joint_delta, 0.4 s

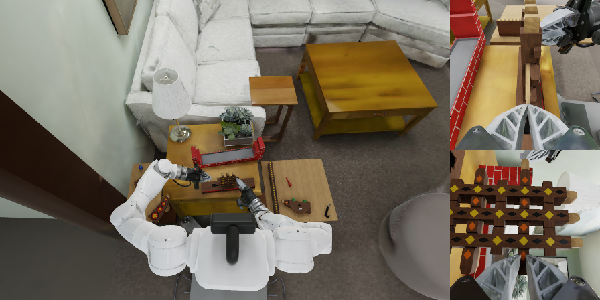R joints -71 -52 6 -73 -39 18 -53, 427 -57 128, 84 54 2, -3 0 100, 12. L joints 54 -40 -33 -70 -28 -6 -60, 430 110 132, 8 -79 -60, -100 -9 0, 0. Camera -98 8 1389, 50 1 -87, 0 -100 -1

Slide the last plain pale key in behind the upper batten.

R500500500500500500500488 L499485502484505523518500
